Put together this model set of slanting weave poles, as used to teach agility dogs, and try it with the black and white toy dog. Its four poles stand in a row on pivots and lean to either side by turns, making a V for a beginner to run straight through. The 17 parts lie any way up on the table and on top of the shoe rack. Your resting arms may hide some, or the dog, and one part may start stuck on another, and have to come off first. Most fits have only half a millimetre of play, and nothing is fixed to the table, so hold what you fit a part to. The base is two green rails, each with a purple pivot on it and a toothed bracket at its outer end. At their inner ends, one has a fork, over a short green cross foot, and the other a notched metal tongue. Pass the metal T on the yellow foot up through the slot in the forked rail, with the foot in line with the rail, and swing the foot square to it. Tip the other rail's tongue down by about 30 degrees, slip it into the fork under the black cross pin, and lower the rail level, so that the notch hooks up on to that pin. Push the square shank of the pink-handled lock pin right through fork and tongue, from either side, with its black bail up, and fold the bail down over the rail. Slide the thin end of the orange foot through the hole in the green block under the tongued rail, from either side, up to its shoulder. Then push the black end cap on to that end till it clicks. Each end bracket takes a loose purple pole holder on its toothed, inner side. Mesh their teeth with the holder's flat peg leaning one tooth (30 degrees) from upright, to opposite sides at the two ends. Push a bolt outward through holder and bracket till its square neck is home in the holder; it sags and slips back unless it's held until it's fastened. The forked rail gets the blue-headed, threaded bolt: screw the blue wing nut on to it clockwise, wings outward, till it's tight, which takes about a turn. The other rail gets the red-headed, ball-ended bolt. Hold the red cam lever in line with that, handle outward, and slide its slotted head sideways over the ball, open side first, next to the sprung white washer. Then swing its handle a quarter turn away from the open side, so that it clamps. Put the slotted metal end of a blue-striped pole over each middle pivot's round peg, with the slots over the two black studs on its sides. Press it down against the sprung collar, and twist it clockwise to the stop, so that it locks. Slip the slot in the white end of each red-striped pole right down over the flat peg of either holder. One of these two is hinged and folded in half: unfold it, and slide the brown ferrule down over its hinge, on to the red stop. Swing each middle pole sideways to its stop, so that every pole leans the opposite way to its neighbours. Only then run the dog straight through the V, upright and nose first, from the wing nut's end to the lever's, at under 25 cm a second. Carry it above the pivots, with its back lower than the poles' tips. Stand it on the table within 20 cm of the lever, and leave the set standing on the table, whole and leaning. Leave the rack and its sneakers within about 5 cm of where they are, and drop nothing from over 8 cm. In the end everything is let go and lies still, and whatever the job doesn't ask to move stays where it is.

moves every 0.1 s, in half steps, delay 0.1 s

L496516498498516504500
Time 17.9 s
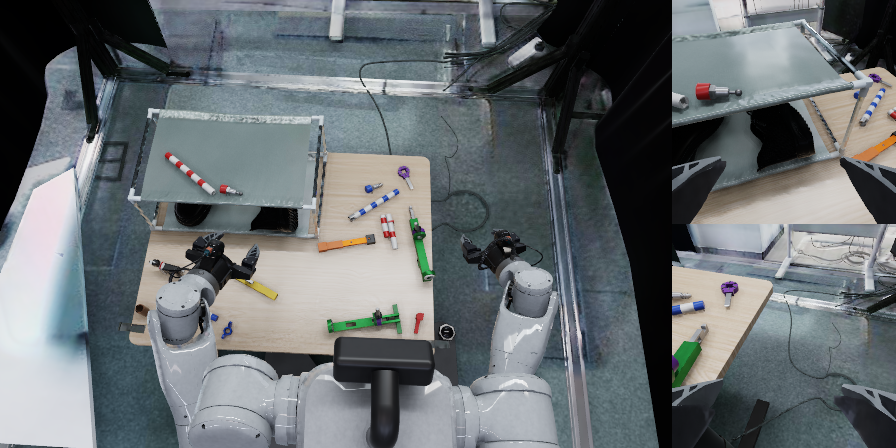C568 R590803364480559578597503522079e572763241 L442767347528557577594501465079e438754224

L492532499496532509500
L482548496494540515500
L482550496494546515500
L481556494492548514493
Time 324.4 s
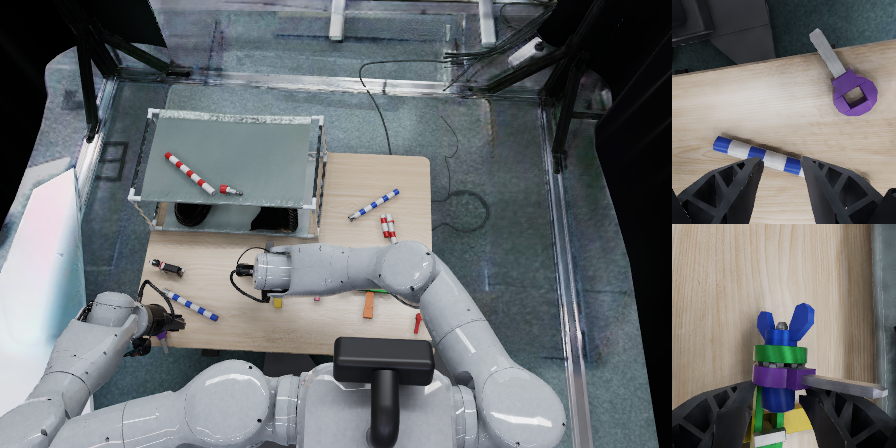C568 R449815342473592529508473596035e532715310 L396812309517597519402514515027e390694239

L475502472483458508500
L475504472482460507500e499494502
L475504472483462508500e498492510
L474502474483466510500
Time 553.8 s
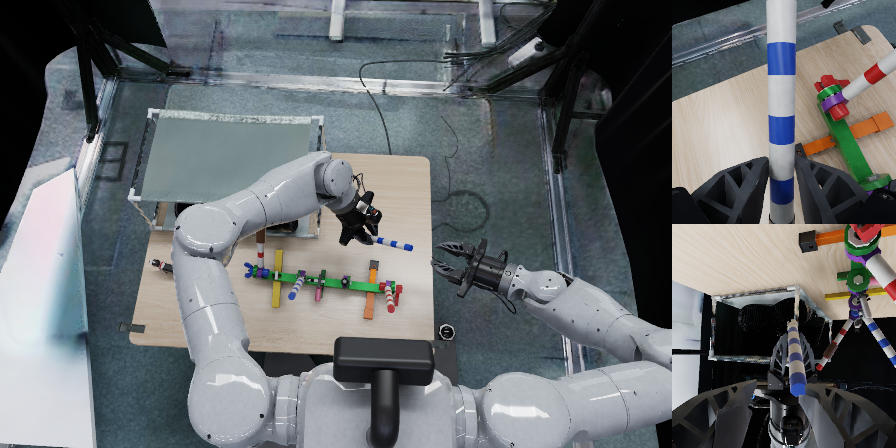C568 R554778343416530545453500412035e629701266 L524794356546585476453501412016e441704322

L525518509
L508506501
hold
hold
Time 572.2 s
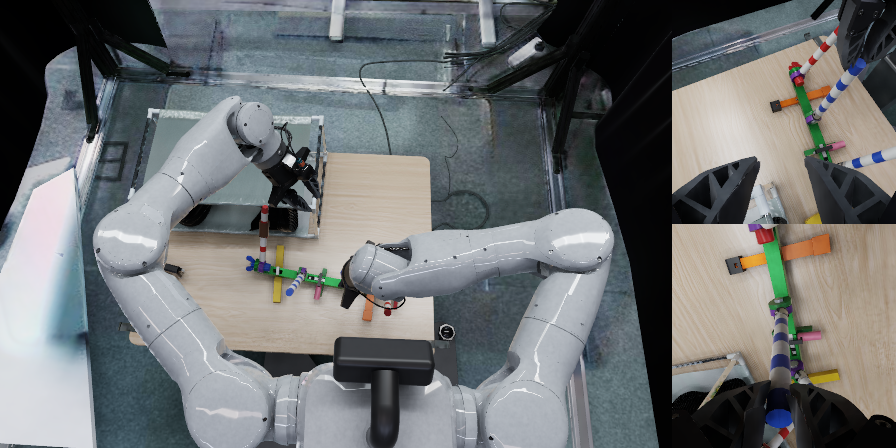C568 R501772330476595522459510409016e592686312 L485754363548584475453501412031e418682311

R512496542480502500490
R512500542480502502490
R512502542480502502490e491480500
R512506542480504502490e483474504
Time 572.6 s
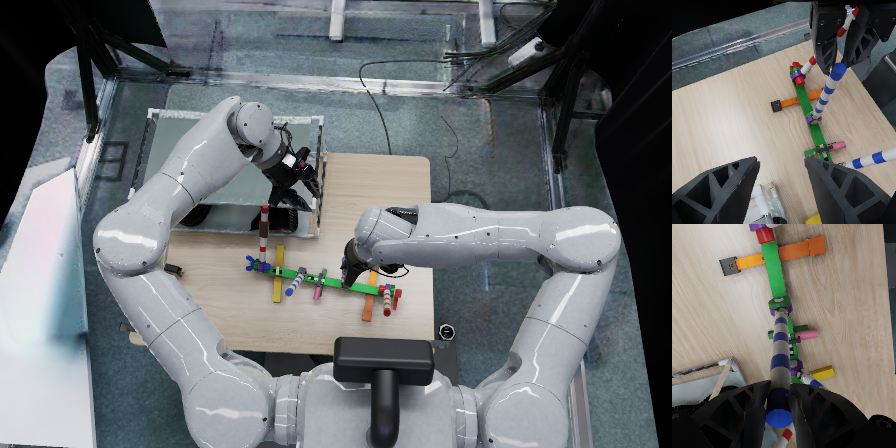C568 R502771336474596506459495409016e591683312 L485754363548584475453501412031e418682311

R512506542480502502490
R513508541480502502490
R513510541480502502490e469486511
R513512541480502502490e458480512
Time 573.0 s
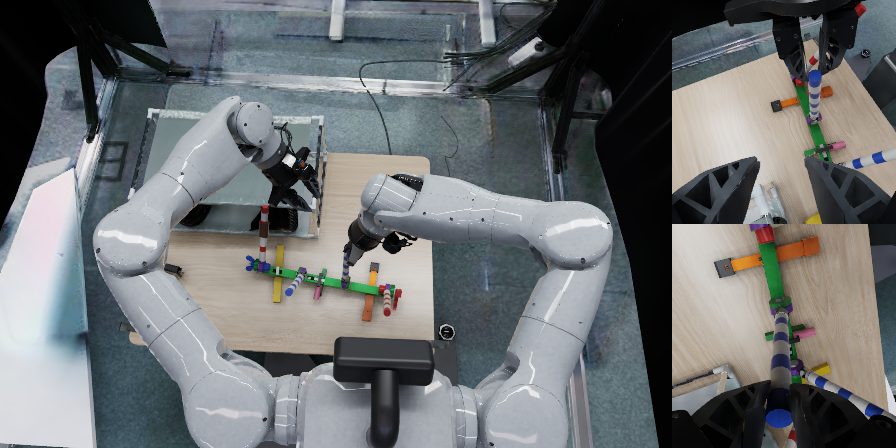C568 R503772343471595491459479411016e587681314 L485754363548584475453501412031e418682311

R513512541480502502490
R514514539480502502490
R512518538480502502490e443502516
R509514524487502501490e452488510
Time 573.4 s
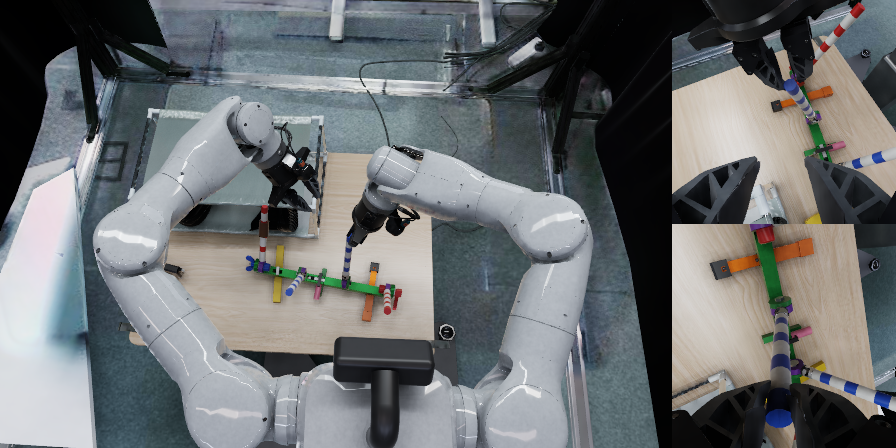C568 R505774350468592476460464416016e579680316 L485754363548584475453501412031e418682311

R510512522490500498490
R510512522489500500490
R507514523488502501490
R506512516492502499490e467506505
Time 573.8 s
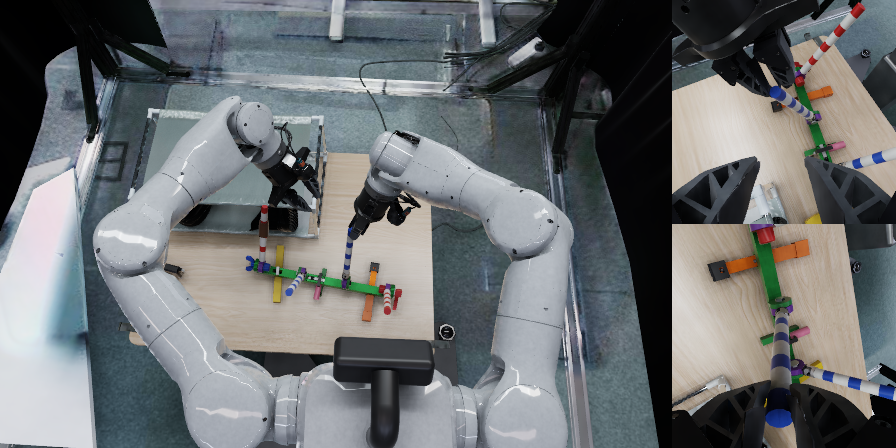C568 R505775354467589469461457419016e571680318 L485754363548584475453501412031e418682311

R505510513494500499490e465502504
R507510514494500499490
R509510515492500499490
R509510515491500500490
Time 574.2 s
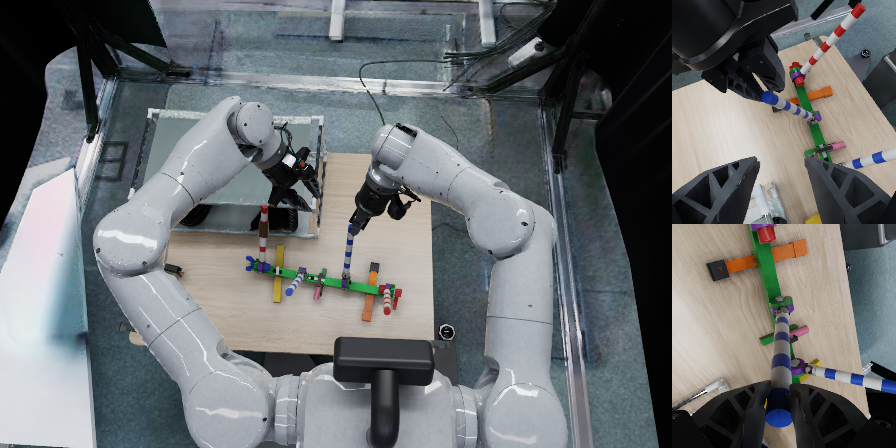C568 R506776356466587464461453421016e565683319 L485754363548584475453501412031e418682311

R507510514494502499490
R505508509
R505504504e488500501
R504502502e491498500
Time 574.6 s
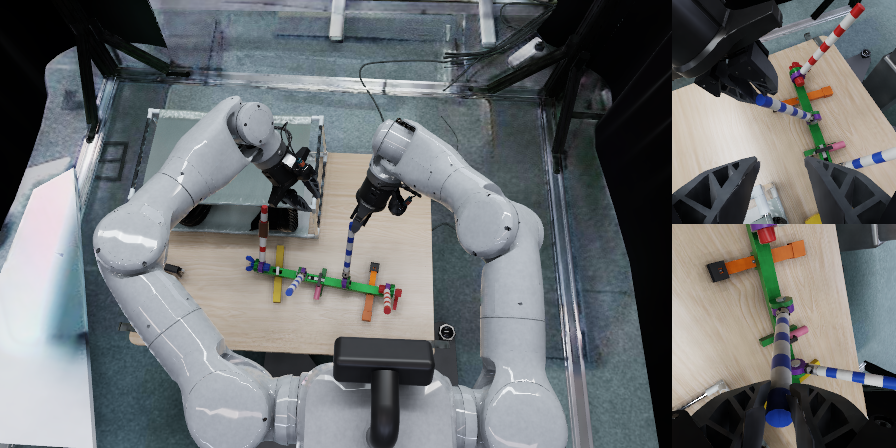C568 R506777357465586462461450423016e562686320 L485754363548584475453501412031e418682311

R504502502
R504502502
R504502502
R504502502
R504502502
R504502502
R504502502
R504502502
R504502502
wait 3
R502502501500500500516
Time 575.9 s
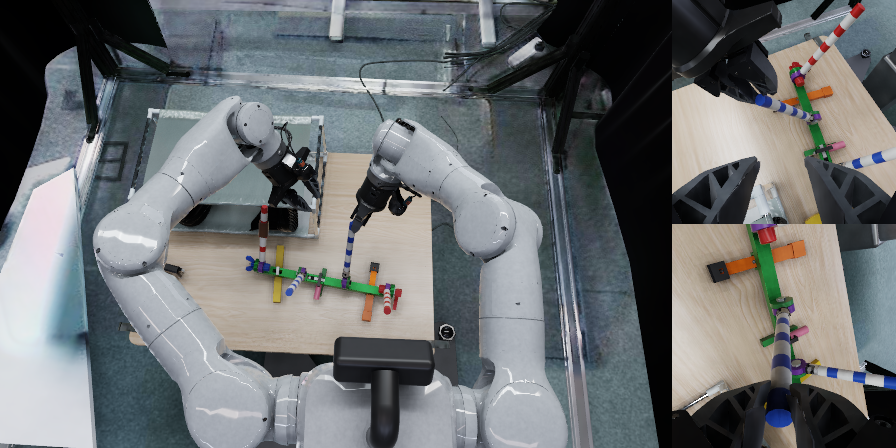C568 R506777357466586462460450423016e562685320 L485754363548584475453501412031e418682311

R502502501500500500516
R498500499499500502512
R495498498
R495498498
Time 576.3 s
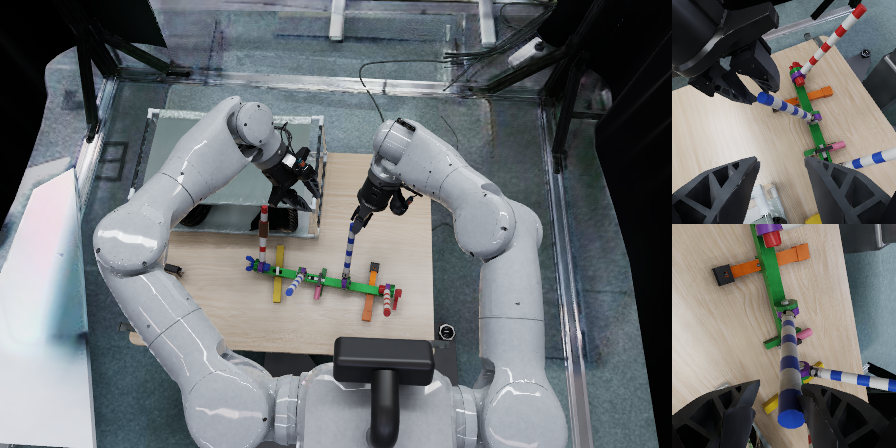C568 R507778358467587462460451422030e562685320 L485754363548584475453501412031e418682311

R495498498
R495498498
R495496498
R495496498
R495496498
R495496498
R495498498
R495498498
R495498498
R495498498
R495498498
R495498498
R495498498
R495498498
R496498498
R496498498
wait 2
R507476509
R515452520
R526448505507496494500
R529456478512494492500
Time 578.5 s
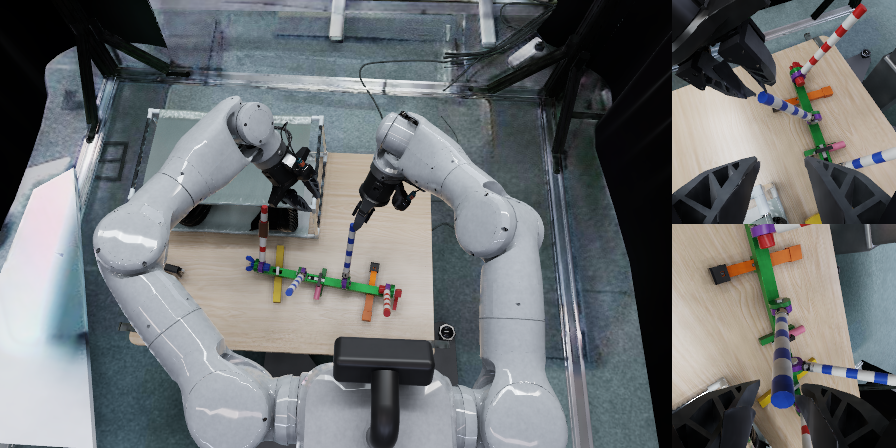C568 R509772359468587463461452422030e564681318 L485754363548584475453501412031e418682311

R522472444512492492512
R514484432515490491512
R510492422512488492507e528426471
R506490450506494496500e505446478
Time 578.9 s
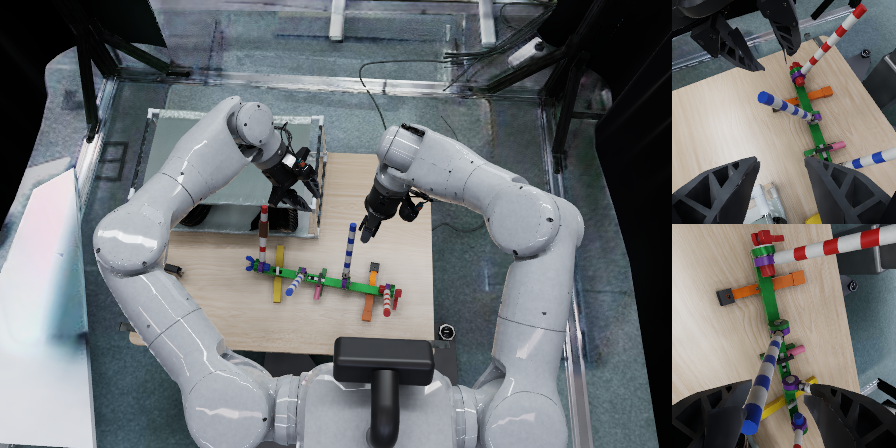C568 R512769346474592469464461415042e571669315 L485754363548584475453501412031e418682311

R514520467510492491500
R512546468518490488500
R507552453514488489500
R504554465513488490500
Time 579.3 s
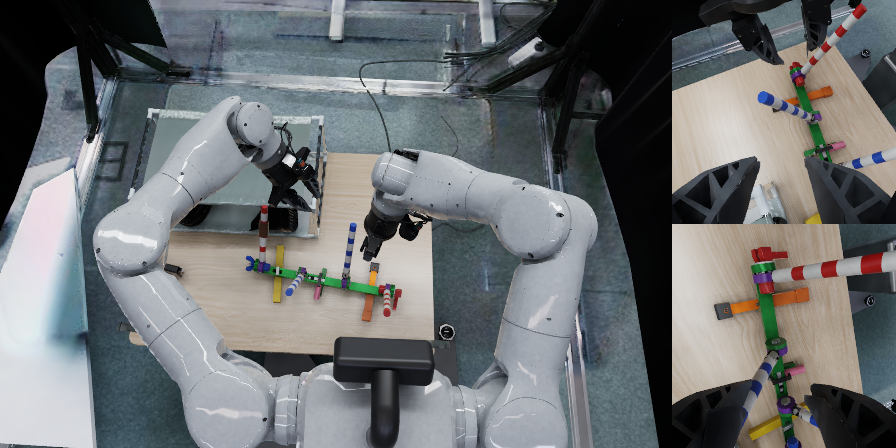C568 R514776340483596477467473410042e571664313 L485754363548584475453501412031e418682311

R503564477513490490500
R502574475513490490500
R504548482507494494500
R504546482505494493500
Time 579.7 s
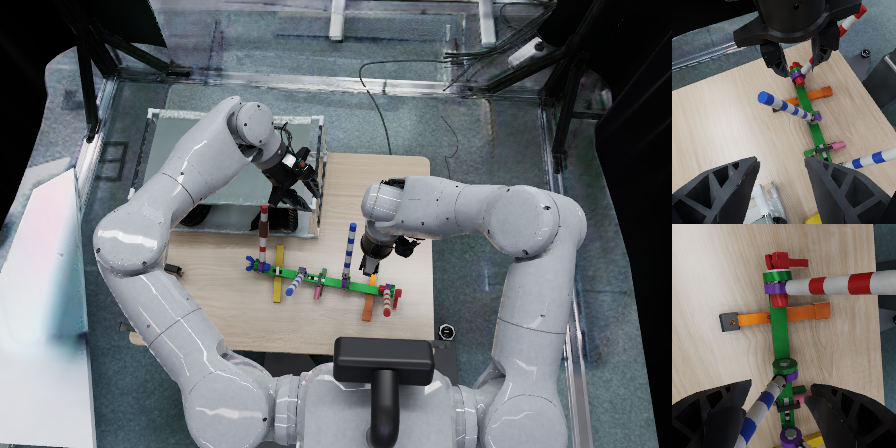C568 R515788336489598485471483406042e568668315 L485754363548584475453501412031e418682311

R504560491512492492500e473526512
R503570479510490491500
R504550482505494493500
R504540486504494495500
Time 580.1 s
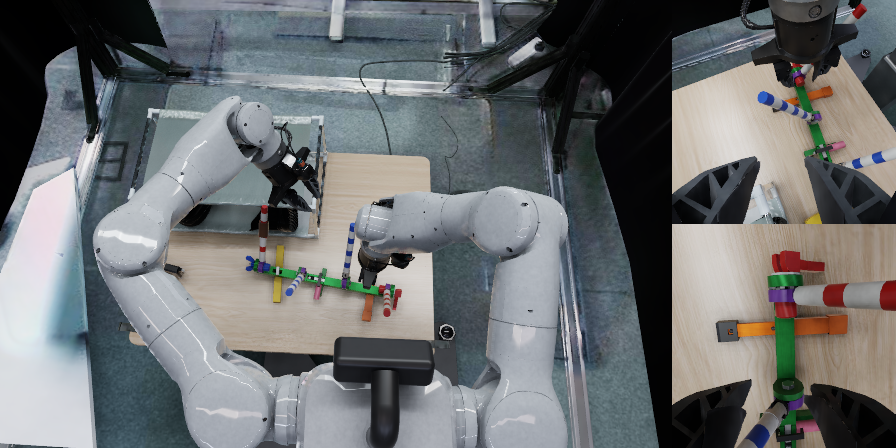C568 R515798335495600492476491403042e564672317 L485754363548584475453501412031e418682311

R504538491507494494500
R505536489505496493500
R502530490503496497500
R503524493503496497500
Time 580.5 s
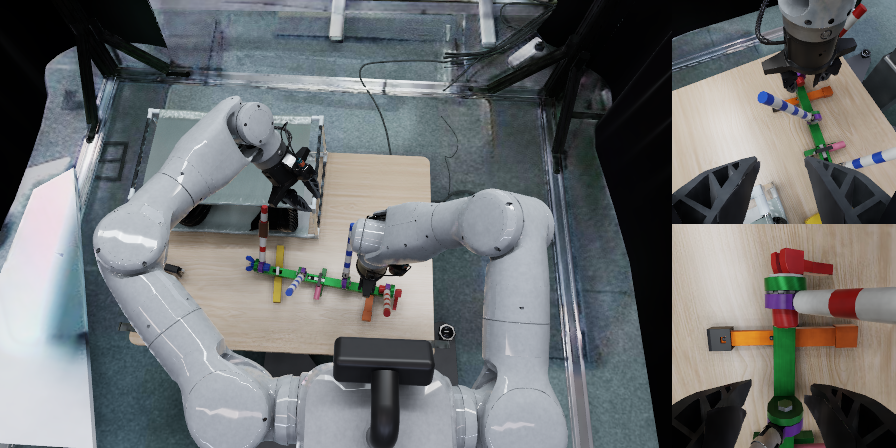C568 R515805333498600497479496402042e562676318 L485754363548584475453501412031e418682311

R504520495
R502516496503498497500
R503516499
R502516496503498499500
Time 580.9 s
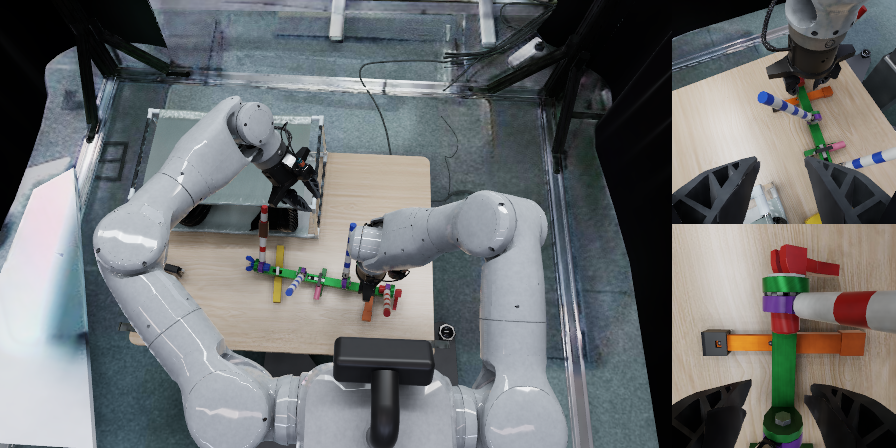C568 R515808333499600499480499402042e560679319 L485754363548584475453501412031e418682311

R503516497503498497500
R503510499
R503506499
R504502500
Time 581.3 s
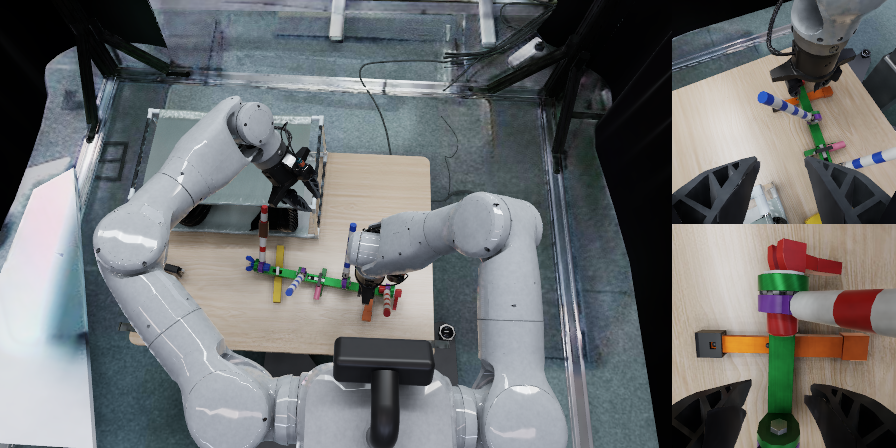C568 R515810332500600500481500402042e559681319 L485754363548584475453501412031e418682311

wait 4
R504520502
R504536502
R503542499
R501524498
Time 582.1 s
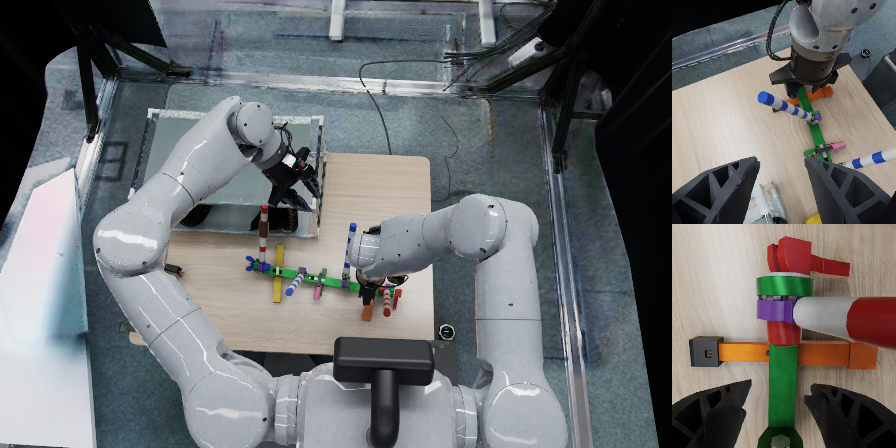C568 R516815332500600500481500402042e559684319 L485754363548584475453501412031e418682311

R500518500
R499520502
R500522500
R500518500
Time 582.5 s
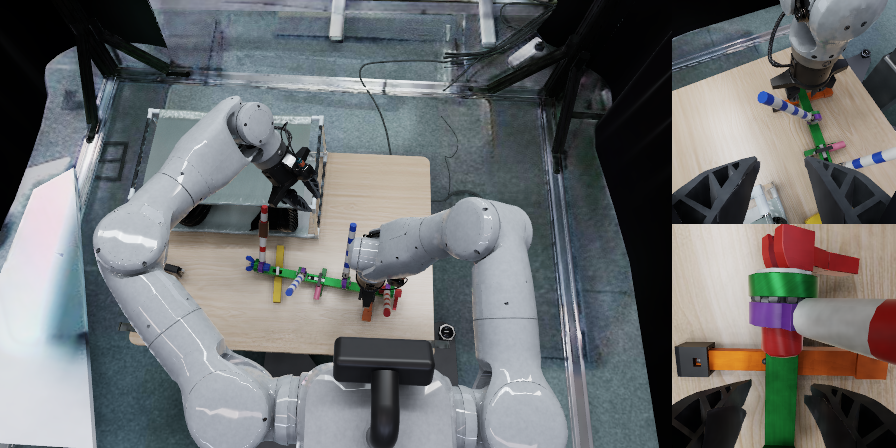C568 R516819332500600500481500402042e558687320 L485754363548584475453501412031e418682311

R499514502
R499514502
R499516502
R499514502
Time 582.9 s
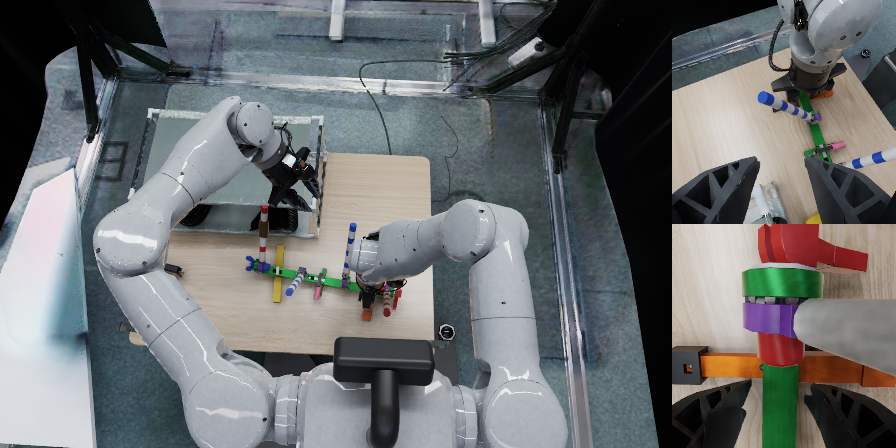C568 R516822332500600500481500402042e557690320 L485754363548584475453501412031e418682311

R497508501
hold
hold
hold
